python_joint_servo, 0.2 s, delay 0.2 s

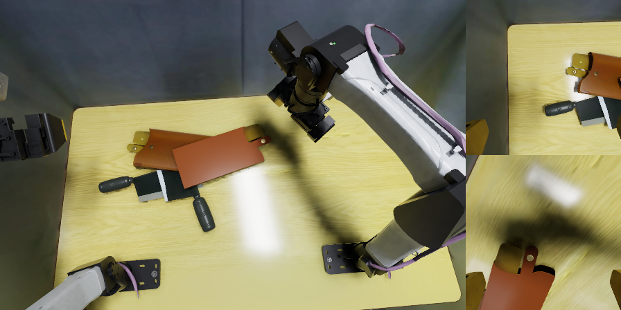R joints 28 110 104 -82 6 81, 335 -151 155, 8 -7 -99, -80 -61 -2, 94. L joints 14 77 96 -82 6 10, 276 358 296, 47 0 -88, 3 -100 1, 94. Camera 94 17 697, 28 -2 -96, -7 -100 0
right.servo_j([0.487, 1.924, 1.817, -1.428, 0.100, 1.405])
right.gripper.move(0.094)
left.servo_j([0.237, 1.343, 1.683, -1.435, 0.104, 0.182])
left.gripper.move(0.094)

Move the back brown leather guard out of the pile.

right.servo_j([0.540, 2.114, 1.975, -1.475, 0.017, 1.708])
